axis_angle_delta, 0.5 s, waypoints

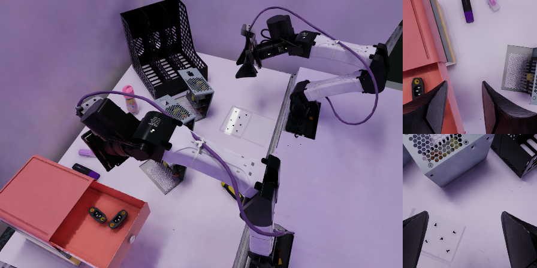R 266 -278 188, 87 28 -40, 24 -96 -13, 82. L 446 285 311, 73 -22 -64, -32 -94 -5, 38. Camera 84 595 942, 21 -57 -80, -94 -35 0

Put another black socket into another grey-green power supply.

right rotation: -0.14 -0.95 0.28 0.1
left position: 0.7 9.4 -3.7; rotation: -0.47 -0.88 0.09 9.6; gripper: 3.8
